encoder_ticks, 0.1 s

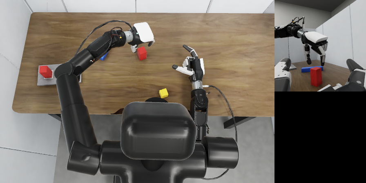R joints 1 -4 -1 -13 14 14 3, 447 -169 128, 48 80 37, 87 -49 -6, 105, tips -4 73 186, -4 199 180, -14 122 115, -33 124 111, -52 127 109. L joints -56 26 -57 21 30 -18 -26, 519 6 97, 0 -1 -100, 38 -93 0, 63, tips 9 100 185, 8 181 179, 17 124 114, 36 124 110, 55 127 108. Camera -38 35 1065, 32 0 -95, -3 -100 -2
2055,2006,2036,1903,2213,2203,2081,105,-4,73,186,-4,199,180,-14,122,115,-33,124,111,-52,127,109,1413,2341,1402,2288,2385,1840,1756,63,9,100,185,8,181,179,17,124,114,36,124,110,55,127,108

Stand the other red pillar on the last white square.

2055,2006,2036,1903,2213,2203,2081,105,-4,73,186,-4,199,180,-14,122,115,-33,124,111,-52,127,109,1432,2331,1392,2298,2408,1846,1779,71,9,100,184,8,181,179,17,124,114,36,124,110,55,127,108
